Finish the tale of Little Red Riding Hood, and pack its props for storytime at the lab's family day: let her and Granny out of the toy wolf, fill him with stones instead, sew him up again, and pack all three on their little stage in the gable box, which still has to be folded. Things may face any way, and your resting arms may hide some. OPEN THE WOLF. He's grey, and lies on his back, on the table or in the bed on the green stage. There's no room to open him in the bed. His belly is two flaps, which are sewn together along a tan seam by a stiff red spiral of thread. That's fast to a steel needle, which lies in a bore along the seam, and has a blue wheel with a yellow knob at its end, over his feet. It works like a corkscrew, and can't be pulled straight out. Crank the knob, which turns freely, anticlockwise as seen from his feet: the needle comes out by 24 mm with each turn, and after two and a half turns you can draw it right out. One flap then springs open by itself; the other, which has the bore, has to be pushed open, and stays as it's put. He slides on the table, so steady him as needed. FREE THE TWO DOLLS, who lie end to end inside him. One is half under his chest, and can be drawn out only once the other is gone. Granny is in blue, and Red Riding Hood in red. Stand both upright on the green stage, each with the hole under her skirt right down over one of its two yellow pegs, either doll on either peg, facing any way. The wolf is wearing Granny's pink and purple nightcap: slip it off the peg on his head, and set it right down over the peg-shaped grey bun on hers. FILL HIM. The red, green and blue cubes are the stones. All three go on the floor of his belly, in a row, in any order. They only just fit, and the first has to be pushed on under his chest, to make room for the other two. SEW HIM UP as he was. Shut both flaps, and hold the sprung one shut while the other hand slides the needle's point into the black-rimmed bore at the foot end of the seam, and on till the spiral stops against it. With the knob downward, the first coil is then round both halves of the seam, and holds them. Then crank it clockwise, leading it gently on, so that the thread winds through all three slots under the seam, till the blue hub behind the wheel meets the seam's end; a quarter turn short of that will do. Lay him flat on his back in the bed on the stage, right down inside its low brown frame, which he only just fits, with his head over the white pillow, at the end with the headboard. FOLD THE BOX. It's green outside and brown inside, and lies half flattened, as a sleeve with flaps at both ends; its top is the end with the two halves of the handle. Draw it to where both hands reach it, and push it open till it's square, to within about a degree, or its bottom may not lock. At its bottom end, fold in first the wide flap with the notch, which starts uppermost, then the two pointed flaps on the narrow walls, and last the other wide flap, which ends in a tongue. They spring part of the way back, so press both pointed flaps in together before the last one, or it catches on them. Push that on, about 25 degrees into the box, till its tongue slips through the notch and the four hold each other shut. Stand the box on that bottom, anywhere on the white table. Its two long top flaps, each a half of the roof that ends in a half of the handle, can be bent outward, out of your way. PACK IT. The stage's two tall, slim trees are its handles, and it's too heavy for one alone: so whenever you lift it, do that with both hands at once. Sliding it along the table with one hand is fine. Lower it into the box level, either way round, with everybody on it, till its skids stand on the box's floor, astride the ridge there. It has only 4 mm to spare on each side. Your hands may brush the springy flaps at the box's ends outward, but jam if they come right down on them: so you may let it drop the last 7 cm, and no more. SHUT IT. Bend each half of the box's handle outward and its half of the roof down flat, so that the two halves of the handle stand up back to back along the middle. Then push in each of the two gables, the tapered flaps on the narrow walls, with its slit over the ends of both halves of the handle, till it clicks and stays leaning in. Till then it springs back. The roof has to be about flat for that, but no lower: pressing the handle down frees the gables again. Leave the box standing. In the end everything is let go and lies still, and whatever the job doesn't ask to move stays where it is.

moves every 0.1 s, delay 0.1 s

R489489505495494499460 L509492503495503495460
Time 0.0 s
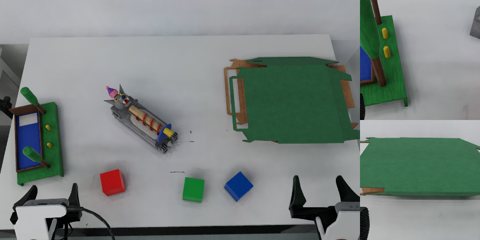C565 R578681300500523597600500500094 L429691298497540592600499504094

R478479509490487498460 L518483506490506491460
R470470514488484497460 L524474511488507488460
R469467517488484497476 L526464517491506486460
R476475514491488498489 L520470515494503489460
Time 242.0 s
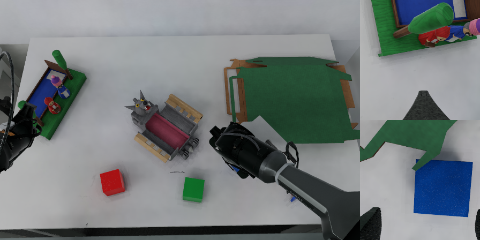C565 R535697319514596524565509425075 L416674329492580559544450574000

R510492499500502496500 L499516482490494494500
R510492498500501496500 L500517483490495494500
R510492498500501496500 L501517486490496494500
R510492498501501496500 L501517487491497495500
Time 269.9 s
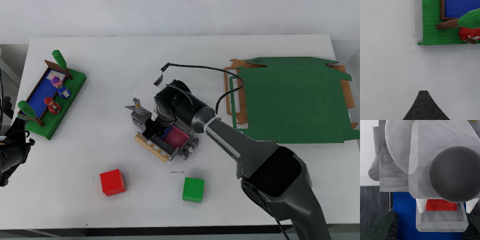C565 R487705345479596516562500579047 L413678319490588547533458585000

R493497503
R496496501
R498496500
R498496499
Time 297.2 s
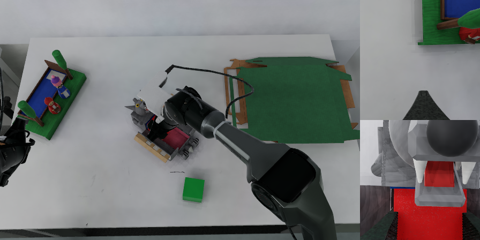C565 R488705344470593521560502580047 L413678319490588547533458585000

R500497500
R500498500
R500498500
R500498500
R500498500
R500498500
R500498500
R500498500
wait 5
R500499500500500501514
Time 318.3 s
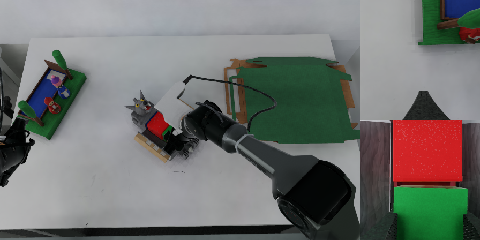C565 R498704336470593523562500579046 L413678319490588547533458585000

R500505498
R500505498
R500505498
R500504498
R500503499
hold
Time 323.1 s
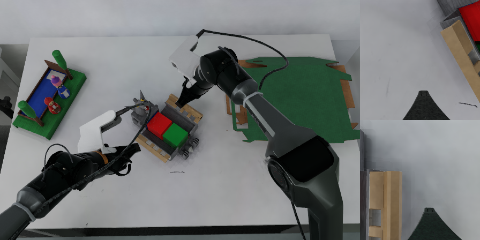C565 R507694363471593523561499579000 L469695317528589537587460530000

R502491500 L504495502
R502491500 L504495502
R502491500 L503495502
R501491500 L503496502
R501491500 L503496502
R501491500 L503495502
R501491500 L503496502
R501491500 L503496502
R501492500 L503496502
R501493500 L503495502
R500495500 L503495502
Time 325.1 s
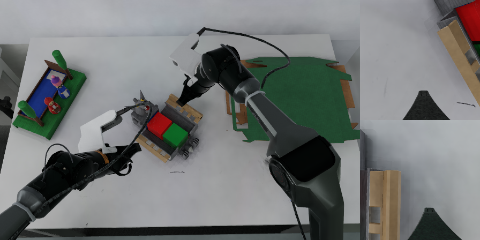C565 R507693363471593523561499579000 L469694317528588537587460530000

L502497501
L502497501
L501497501
L501497501
L501498501
R500508500 L501498501
R501517501499501500500 L501497501
R501525501 L501498501
R500530501 L501498501
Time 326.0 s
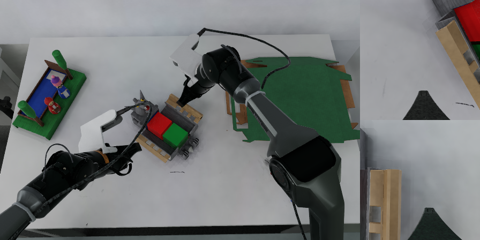C565 R507694363470593523561500579000 L469694317529588537586459529000

R494525493 L501498500
R488517486 L501498500
R483505480 L501498500
R481494479 L500498500
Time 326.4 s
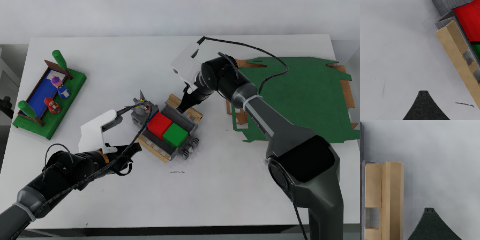C565 R506699361471593522561501579000 L469694317529588537586459529000

R481490479 L500498501
R481494476
R481501475 L500498501
R484507476
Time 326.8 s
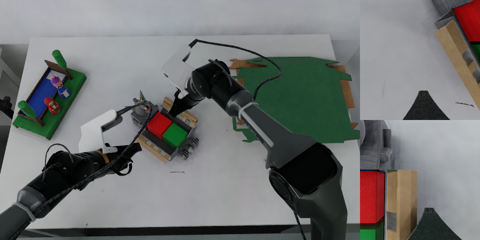C565 R501694355469592524562500579000 L469694317529588537586459529000

R487511479
R491510487
R493508492
R495507494
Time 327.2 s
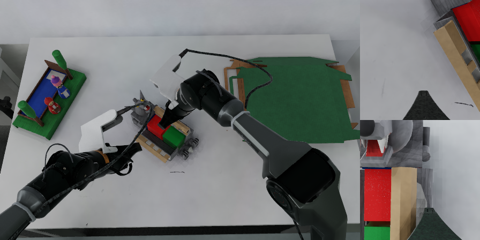C565 R496695349470593522561501579000 L469694317529588537586459529000

R494507493501500500500
R494507492
R494507493
R493508493
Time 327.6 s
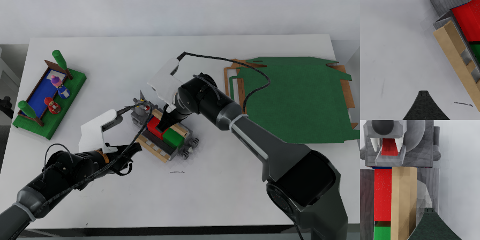C565 R494695346469593522561501579000 L470694317529588538586459529000

R495507495
R497507497
R498506498
R498506499
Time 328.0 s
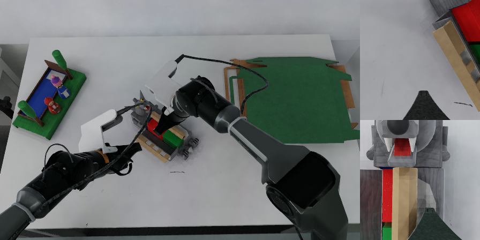C565 R493695345469593522561502579000 L470694317529588538586459529000

R498506499
R498506499
R498506498
R498506498
R499506499
R499506499
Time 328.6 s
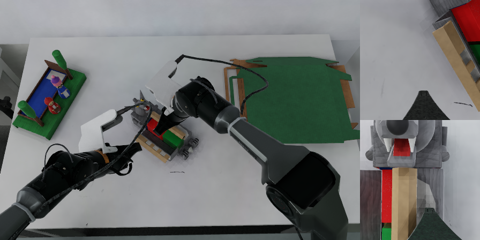C565 R493695345469592523561501579000 L470694317529588538586459529000

R499506499
R499505499
R499506499
R500505499
R500505499
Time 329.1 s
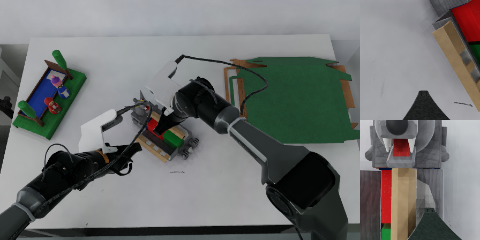C565 R493696345469592523561501579000 L470694317529588538586459529000

R500504499
R500504499
R500504499
R500504499
R499504499
R500504499
R500504499
R500503499
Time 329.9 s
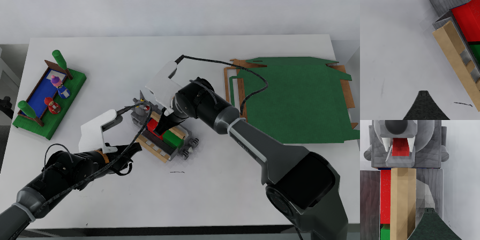C565 R493696345469592523561500579000 L470694317529588538586459529000

R500503499
R500503499
R500503499
R514499502499500499514 L502502504
R528495506499500499507 L504504508
R538492507 L506506511
R530493506 L504507508
R532491505499501500519 L504508508500500500500
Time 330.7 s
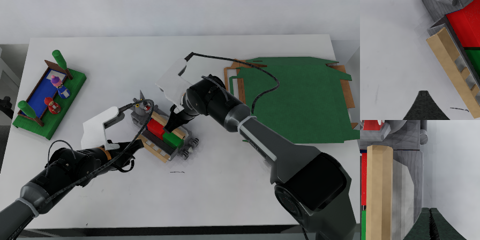C565 R501694347470592524562500579004 L471694320530587538586458529000

R536490504499502500519 L504509508
R542488505499502500509 L505510510
R531491504 L504507507
R532493502499501499513 L502510504
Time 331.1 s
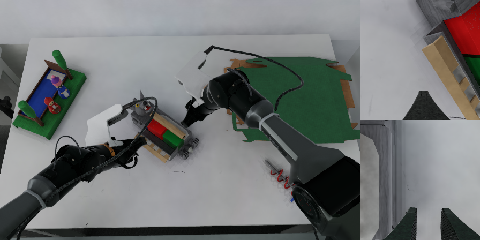C565 R512690349470592525563499577022 L472696322530587539586458529000

R536494500499502499513 L501513502
R543493499498502499506 L501516501
R532495499 L500515499
R532497496498501500500 L499516498
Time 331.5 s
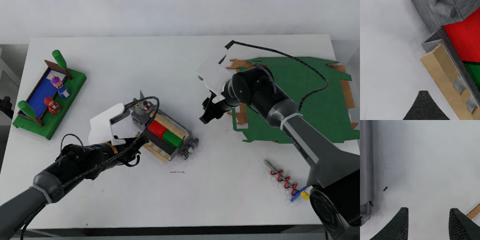C565 R523687350472592527565497576035 L473699324530587539586457528000

R535498493497502500500 L499517498
R542498492497502499500 L500519497
R531499495497502500500 L499515497
R530501491497501500500 L502510500
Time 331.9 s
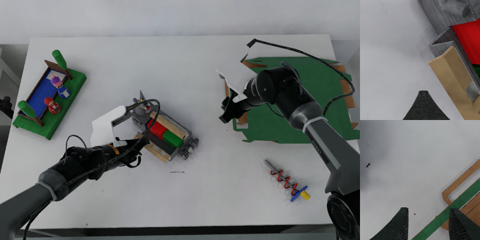C565 R534684349473592528567497574035 L473703325530587540586457529000

R533503487496502500500 L505506503
R540503484496502500500 L507504506
R530504488496502500500 L506501506
R528506485495501500500 L506499506
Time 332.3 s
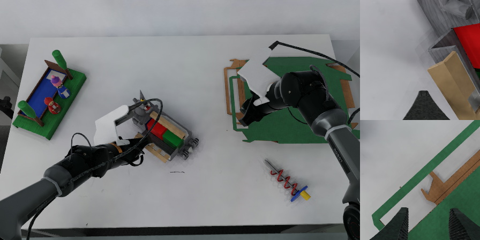C565 R545682346474592529569496573035 L475705326530587539586457529000

R530507481494501501500 L507498507500500500500
R536508477494502501500 L509496508
R527508482495501501500 L507497506
R525509479494501501500 L506495505
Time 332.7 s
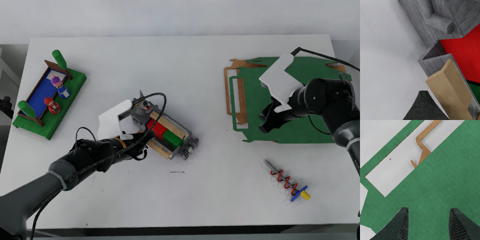C565 R556682340476593529570496571035 L477703329530587540585457530000

R526511475494502502500 L505493504
R530512470493502502500 L505490504
R521511477493501502500 L503492502
R519511475494501503500 L503492503
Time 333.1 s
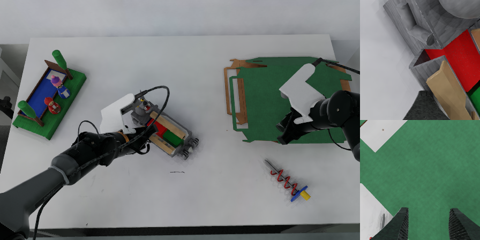C565 R566682334477593529572496569035 L478701332530587540585457530000

R520512470494502503500 L504491505
R524513464494502503500 L505490507
R516512473494501503500 L503493505
R513514471495501504500 L502494506
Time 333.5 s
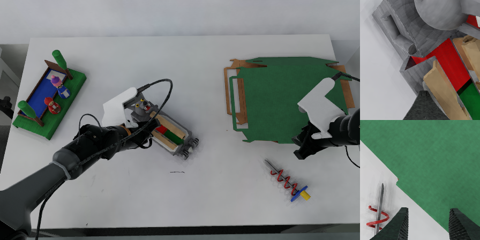C565 R574682325478593530574495567035 L480698334530587539585457529000

R512516466495502505500 L503495507
R514518460494502505500 L504494509
R508515470494501505500 L503495506
R503518469494501505500 L503498507
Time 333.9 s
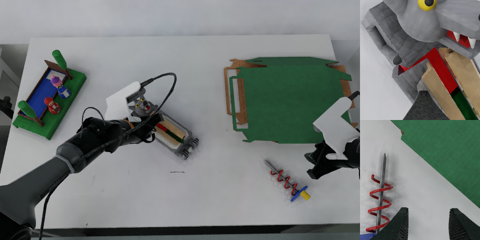C565 R580684315480592532576494565035 L482697337530587539585457529000

R501522465494502506500 L504500509
R500524461493502507500 L504501510
R498521470493501507500 L503500508
R494519475493500508500 L501499504
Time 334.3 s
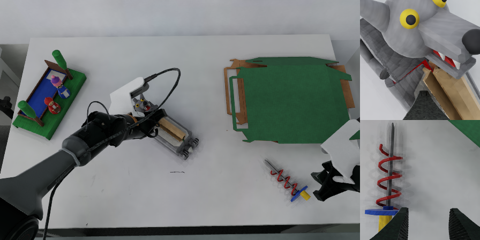C565 R583688304481592533578493562035 L484697340530587539586457529000

R491519478494500508500 L499498501
R490519479493500509500 L498497499
R489518481493500509500 L498497499
R489516484493500509500 L498497499
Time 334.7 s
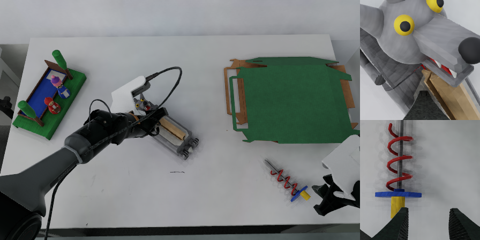C565 R584691298482592534578493562035 L484698341530587538586458529000

R489515486493500509500 L498497499
R489513488493500509500 L498497499
R489513489494500509500 L498497499
R489513489494500510500 L499497500
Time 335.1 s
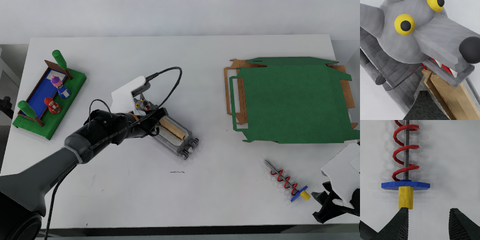C565 R584693295483592534579492561035 L484698341530587538586458529000

R489513489493500510500 L499497500
R489510491493500510500 L500497500
R489509493494500510500 L500497501
R488508495494500510500 L500497501
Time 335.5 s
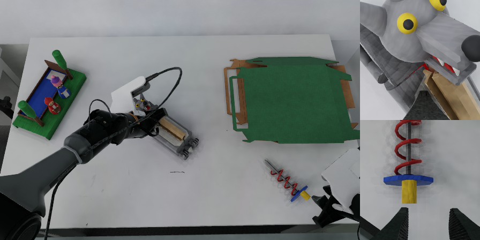C565 R584694293484592535580491560035 L484698340530588538586458529000

R488508495493499510500 L500497501
R488507496493499510500 L500497501
R488507496493499510500 L500497501
R488507496493499510500 L500497501
R488507496493499510500
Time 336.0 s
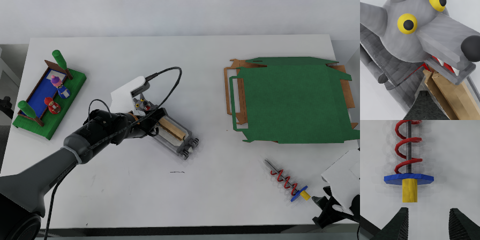C565 R584694293484592536580491560035 L483698340530588538586458529000

R488507496493499510500
R488507496493499510500
R488507496493499510500
R488507496493499510500
R491506497495499508500
R494504498496500505500
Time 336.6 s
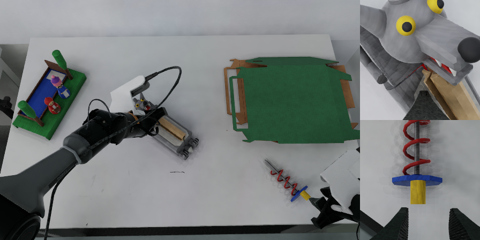C565 R582695292479592532580497560035 L483697341530587538586458529000

R497503499498500503500
R498502499498500502500
R498502499
R498502499
R498502499
R498502499
R498502499
R499502499
R499502499
